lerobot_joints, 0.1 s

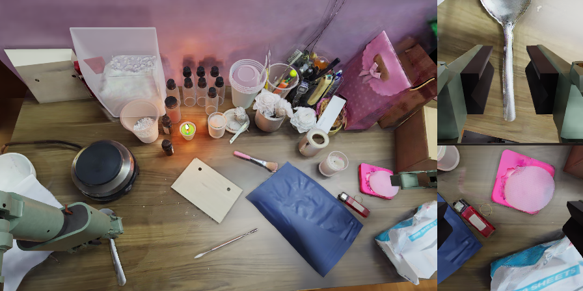R joints 116 -72 -65 -119 27 135 6, 399 -450 143, 26 0 -97, 2 -100 0, 75. L joints 54 90 -46 -110 -37 122 -98, 320 214 56, 0 0 -100, 34 -94 0, 25. Camera 268 0 626, 42 -7 -91, -5 -100 5
{"right_j1.pos": 115.9, "right_j2.pos": -71.6, "right_j3.pos": -65.4, "right_j4.pos": -119.2, "right_j5.pos": 26.9, "right_j6.pos": 134.8, "right_j7.pos": 6.3, "right_grip.pos": 100, "left_j1.pos": 54.0, "left_j2.pos": 89.9, "left_j3.pos": -45.9, "left_j4.pos": -110.1, "left_j5.pos": -36.8, "left_j6.pos": 121.8, "left_j7.pos": -98.0, "left_grip.pos": 33}

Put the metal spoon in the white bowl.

{"right_j1.pos": 116.1, "right_j2.pos": -71.5, "right_j3.pos": -65.3, "right_j4.pos": -119.0, "right_j5.pos": 26.9, "right_j6.pos": 134.7, "right_j7.pos": 6.2, "right_grip.pos": 100, "left_j1.pos": 55.1, "left_j2.pos": 89.3, "left_j3.pos": -44.9, "left_j4.pos": -109.0, "left_j5.pos": -35.6, "left_j6.pos": 119.6, "left_j7.pos": -97.2, "left_grip.pos": 34}
